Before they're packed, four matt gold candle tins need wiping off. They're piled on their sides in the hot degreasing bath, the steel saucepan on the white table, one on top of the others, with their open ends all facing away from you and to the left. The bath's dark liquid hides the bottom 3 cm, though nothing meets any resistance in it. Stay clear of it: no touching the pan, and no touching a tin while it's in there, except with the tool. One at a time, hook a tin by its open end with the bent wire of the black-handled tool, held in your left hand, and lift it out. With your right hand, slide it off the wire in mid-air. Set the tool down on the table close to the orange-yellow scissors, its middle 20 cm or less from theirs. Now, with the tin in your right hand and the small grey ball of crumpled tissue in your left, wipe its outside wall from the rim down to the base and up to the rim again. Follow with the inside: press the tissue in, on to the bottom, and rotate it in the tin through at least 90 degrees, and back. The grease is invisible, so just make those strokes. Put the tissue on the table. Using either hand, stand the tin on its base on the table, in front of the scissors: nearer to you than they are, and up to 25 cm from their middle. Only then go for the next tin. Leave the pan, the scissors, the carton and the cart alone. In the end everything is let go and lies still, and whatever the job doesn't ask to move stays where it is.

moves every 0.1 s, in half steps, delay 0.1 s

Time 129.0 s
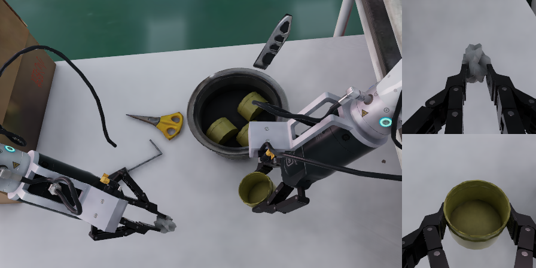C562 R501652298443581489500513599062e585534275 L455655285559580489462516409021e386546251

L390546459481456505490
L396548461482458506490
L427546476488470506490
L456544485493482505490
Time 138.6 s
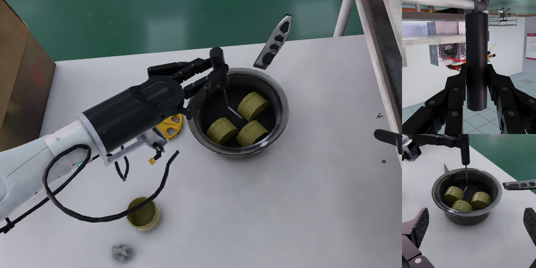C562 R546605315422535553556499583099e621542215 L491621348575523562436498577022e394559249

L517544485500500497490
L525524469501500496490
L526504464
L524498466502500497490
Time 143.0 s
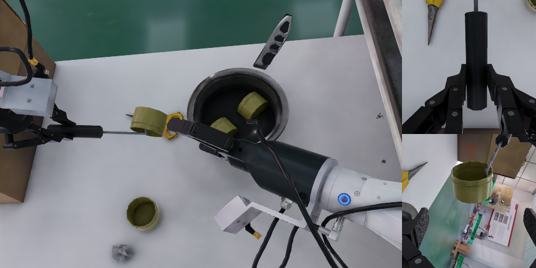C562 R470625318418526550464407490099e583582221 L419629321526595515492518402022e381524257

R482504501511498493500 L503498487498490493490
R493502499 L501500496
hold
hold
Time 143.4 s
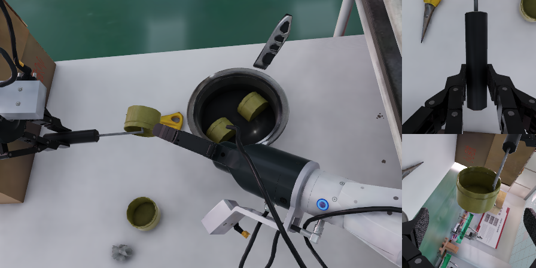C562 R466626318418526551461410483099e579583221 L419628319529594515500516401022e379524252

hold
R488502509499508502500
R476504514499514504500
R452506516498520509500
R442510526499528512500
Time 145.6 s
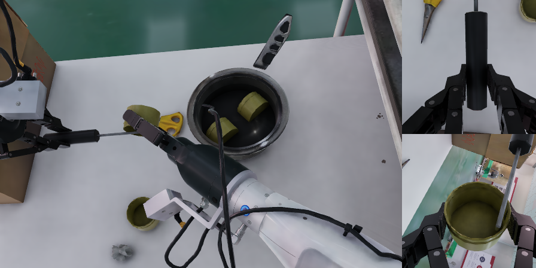C562 R450629328427521565465407491062e558589220 L419628319529594515500516401022e379524252

R502496514500502500492
R502494527500506500490
R501490541500508500490
R499488547498510503490
R506488548495510506490
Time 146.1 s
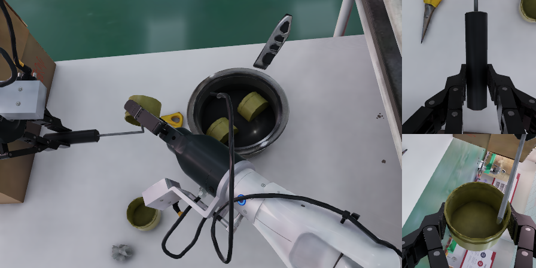C562 R451628334430522568463407492062e559588224 L419628319529594515500516401022e379524252

R511494541491508508490
R527510521479498517490
R543520503469486524490
R577528492457482522490 L497514498497494500490
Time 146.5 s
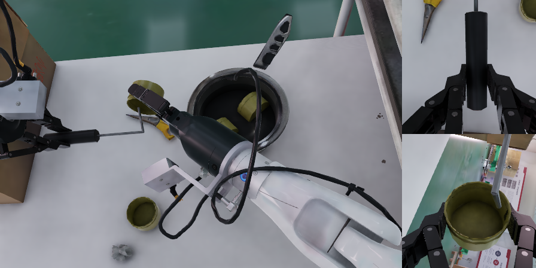C562 R452627339429522567471404501062e561586232 L419628319529594515500516401022e379524252

R592524483447482522490 L495530496494490498490
R590516469444484517490 L488568493490480500490
R586512461443486511490 L483598489486470499490
R575506450441488504490 L481618485483464499490
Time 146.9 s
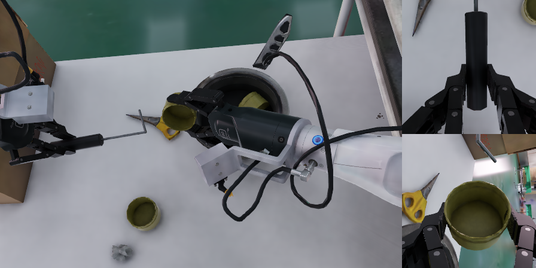C562 R468633333416533544487410542062e583566254 L418638318529595514511511401022e380528253

R572508444437490499490 L480626487484460500490
R565506439438494492490 L484618485488466503490
R562510437439496487490 L485604486490470503490
R557514433441502482490e506420538 L492576494494482501490
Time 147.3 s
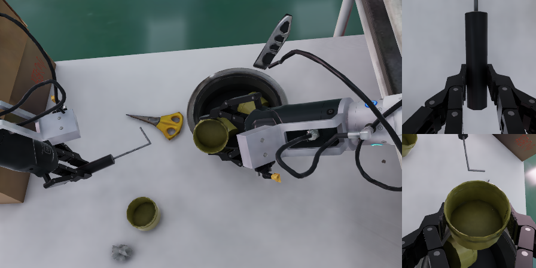C562 R483636320415549520485441579062e589547266 L415661315526596511537501407022e385538256

R553522435442506477490e494426536 L495556496497492500490
R549532434445510472490 L499538502
R550542440448514466490 L502530501
R539546444455518467490 L502514501
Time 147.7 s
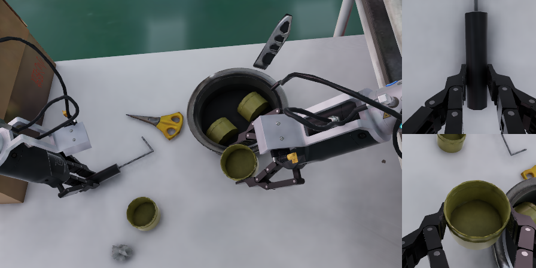C562 R493641309424565503486479597062e589534273 L414672314525596510542499409022e389544257

R534550453462518465490 L502504501
R523538464474514475490
R509520482487506485490e475490513
R505510491493504492490
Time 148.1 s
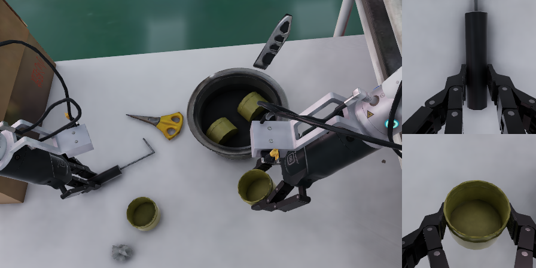C562 R501651299441580491500511599062e579524280 L414674314525596511542499409022e389545258

R500504497
R498502496
hold
hold
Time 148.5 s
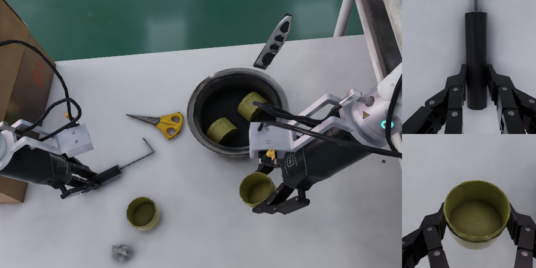C562 R502652298443581490501513599062e579524280 L414674314525596511543499409022e389545258

hold
L499492502500500500539
L500486500500500500539
L500470500500502500530
L498458496500504500511
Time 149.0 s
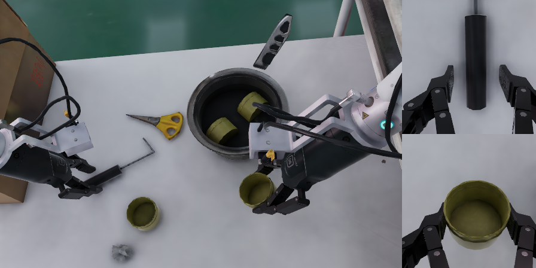C562 R502652298443581490501513599062e578524280 L415672314525596511543499410054e388544257

L504464475501510496500
L512478456500516490500
L525488423500524484500
L537488407502530478500
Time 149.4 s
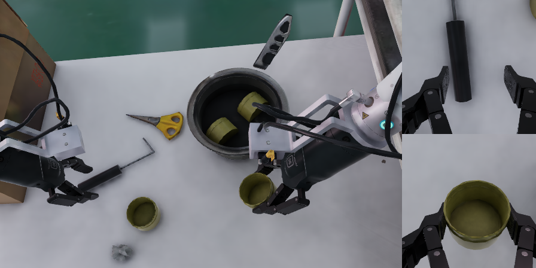C562 R502652298443581490501513599062e578524280 L417665308531595509533498406060e384541252

L541490390501534476500
L542490391501532476500
L539494398503528480500
L536496409505526481500
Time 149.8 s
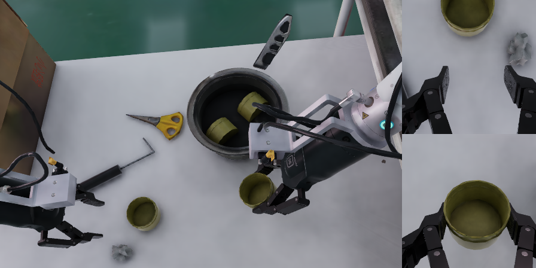C562 R501652298443581490501513599062e578524280 L426664287548588501507497400060e380541243

L525500436503518487500
L514502460501508493500
L507502485
L499500494
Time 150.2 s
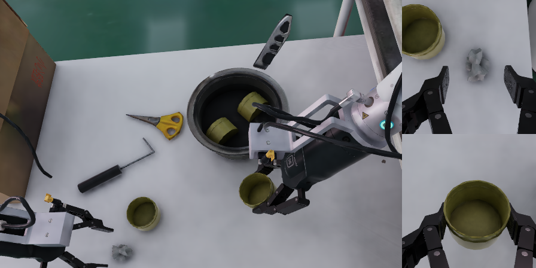C562 R501652298443581490501513599062e578524280 L431664276555583497496500400060e379543238

L499500502
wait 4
L506512499500502500494
L511522499500502500494
L512532497500500500489
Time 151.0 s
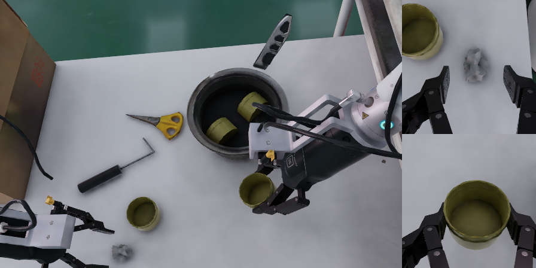C562 R501652298443581490501513599062e578524280 L431664276555583497495500400059e379543238

L507540495499500502489
L503534492497500500489
L504524495498500499489
L501512498500500500489
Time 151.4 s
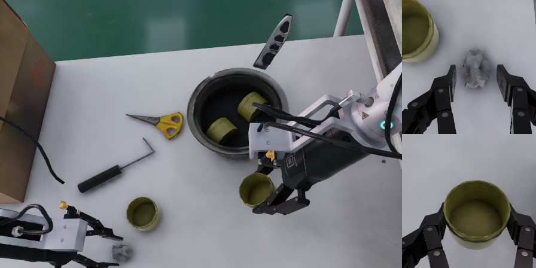C562 R502652298443581490501513599062e578524280 L433672275555583497495500400043e382548240

L503502500500500500489
L501500498500500500489
L500500497500500500489
L498500499500500500489
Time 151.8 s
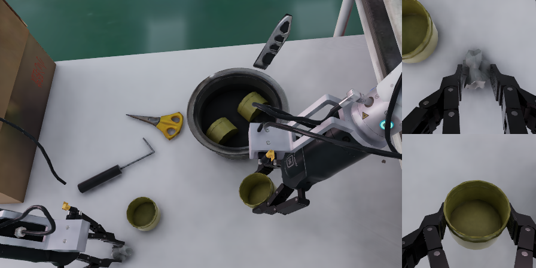C562 R502652298443581490501513599062e578524280 L433672276555583497495500400030e383549240

L498500499500500500489
L498484499500500500490
L500470500500500500494
L522462504497500498494
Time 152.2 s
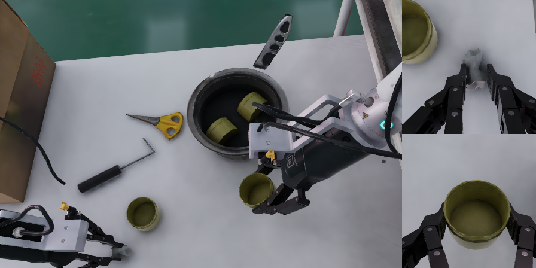C562 R502652298443581490501513599062e578524280 L433670275555583497495500400022e382548240

L544462509494502495494
L581460520493504492504
L607462525490502490500
L624464536493502489500
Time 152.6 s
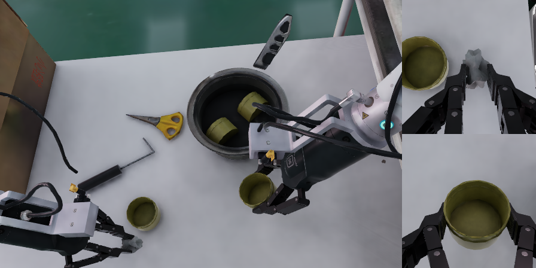C562 R502652298443581490501513599062e578524280 L445662279558581493496495400022e382546243

L621472544493502492500
L620474551495502493500
L619474553494500495500
L610478548
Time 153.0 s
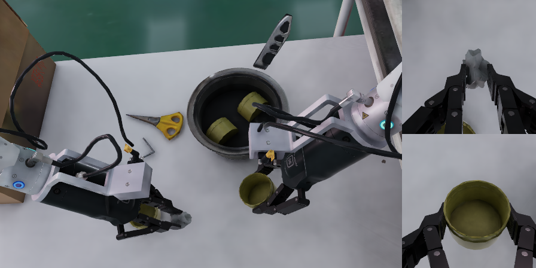C562 R502652298443581490501513599062e578524280 L466657287563577490497490401022e389549253

L604480546497500498500
L574486532
L548490520
L518500506
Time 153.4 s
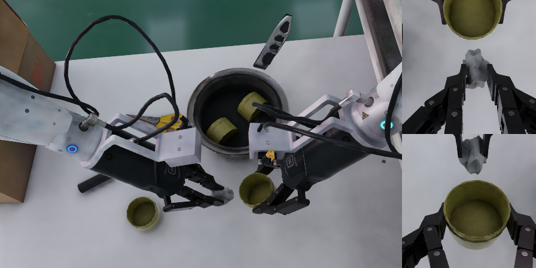C562 R502652298443581490501513599062e578524280 L487652296564576489498487401022e400552264

L508500503
hold
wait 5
L503502500499500502490
L506500499
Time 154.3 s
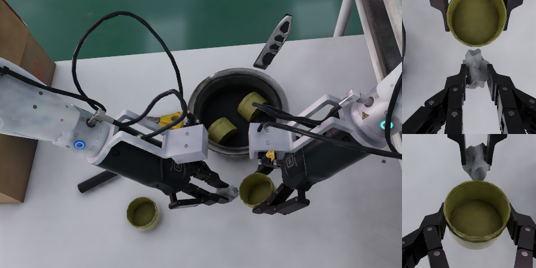C562 R502652298443581490501513599062e578524280 L489652297564576488498487401022e401552266

L508498499
L508496499
L509496502
L506498502
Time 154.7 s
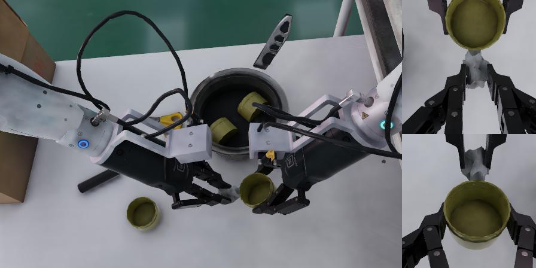C562 R502652298443581490501513599062e578524280 L490652297563576488498486401022e402552266

L504498501
L504498501
L507502501
L510508500
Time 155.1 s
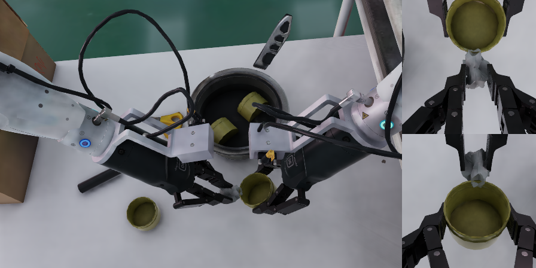C562 R502652298443581490501513599062e578524280 L490652297563576488498486401022e402552266

L514516498
L515522497
L516524492
L518524494
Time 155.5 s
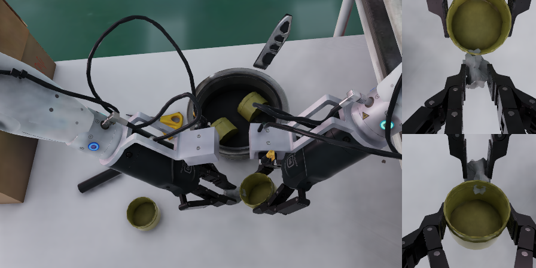C562 R502652298443581490501513599062e578524280 L492655297563577488498487401022e404553267

L518522494
L515518494
L511510496
L508502496
